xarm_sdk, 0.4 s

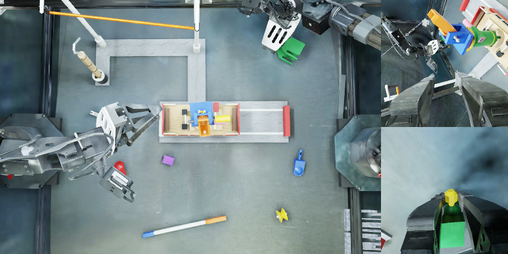R 313 -218 29, -2 -2 -100, 86 -51 -1, 16. L 72 82 278, 35 -82 -45, -34 34 -88, 25. Camera -3 4 857, 8 2 -100, 1 -100 -2
right.set_servo_cartesian([312.5, -218.4, 29.0, -179.4, 1.8, 59.1])
right.set_gripper_position(237)
left.set_servo_cartesian([71.8, 82.2, 277.5, -117.1, -9.1, -152.3])
left.set_gripper_position(363)

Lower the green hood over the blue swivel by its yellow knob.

right.set_servo_cartesian([301.1, -183.6, 116.0, -191.8, -14.7, 61.4])
right.set_gripper_position(0)
left.set_servo_cartesian([72.0, 82.2, 277.6, -117.1, -9.2, -152.3])
left.set_gripper_position(376)
